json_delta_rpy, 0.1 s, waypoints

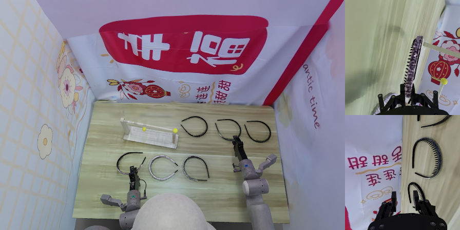R 455 -275 132, 89 14 -44, -44 -6 -90, 31. L 315 195 61, 84 11 -53, 49 27 83, 9. Camera 60 4 1258, 42 2 -91, 3 -100 0

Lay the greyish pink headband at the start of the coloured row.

{"right": {"position": {"x": -0.1, "y": 0.1, "z": -0.2}}, "left": {"position": {"x": 1.9, "y": 1.2, "z": -14.3}, "grip": 0.00}}
